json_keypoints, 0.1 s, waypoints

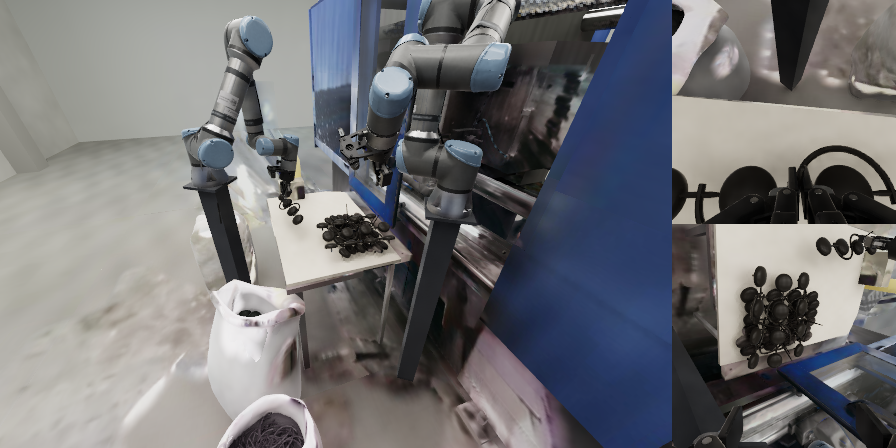R -164 -236 474, 64 14 -76, 60 52 61, 88. L 178 243 150, -13 17 -98, 77 64 1, 6. Camera -892 -316 745, 82 22 -53, 26 -97 0
{"right": {"points": [-240.9, -252.7, 564.4, -196.6, -263.4, 441.0, -131.7, -207.8, 506.4]}, "left": {"points": [193.9, 223.3, 267.6, 188.4, 251.7, 150.4, 168.3, 234.8, 150.2]}}

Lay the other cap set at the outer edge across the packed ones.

{"right": {"points": [-240.9, -253.4, 564.5, -196.6, -264.3, 441.2, -132.1, -208.0, 506.3]}, "left": {"points": [195.7, 219.9, 273.8, 188.6, 245.6, 156.4, 173.3, 232.7, 156.2]}}
